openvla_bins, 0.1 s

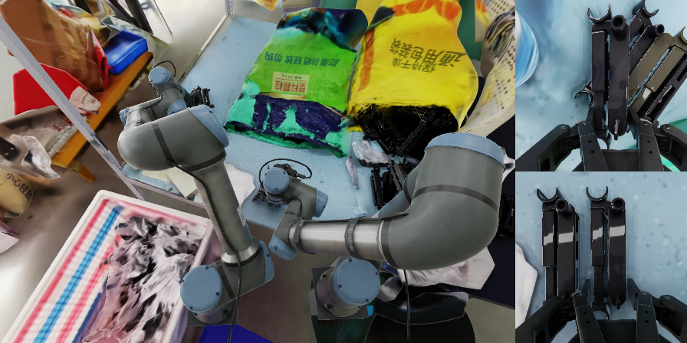R 78 110 1085, 9 28 96, 92 35 -19, 50. L -286 -272 1285, 20 21 96, 53 -84 7, 45. Camera 1013, -2 -51 -86

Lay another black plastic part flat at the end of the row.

128 126 125 128 128 128 145 128 125 124 128 128 128 15
